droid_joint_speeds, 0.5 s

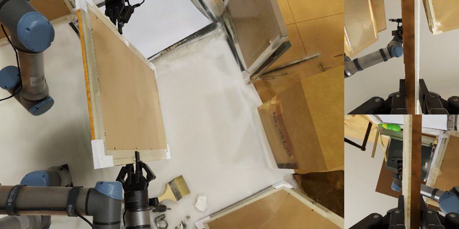R joints -111 -91 -92 -119 165 41, 463 -289 470, 21 95 -22, -95 15 -27, 17. L joints -61 -122 -59 -190 40 23, 538 162 464, -19 -97 13, 95 -15 27, 17. Camera 573 -352 1315, 6 18 -98, 95 -32 0

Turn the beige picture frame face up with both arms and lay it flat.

[-0.05, -0.21, 0.38, -0.67, -0.16, 0.04, 1.00, 0.01, 0.18, -0.22, 0.02, -0.10, -0.51, 1.00]
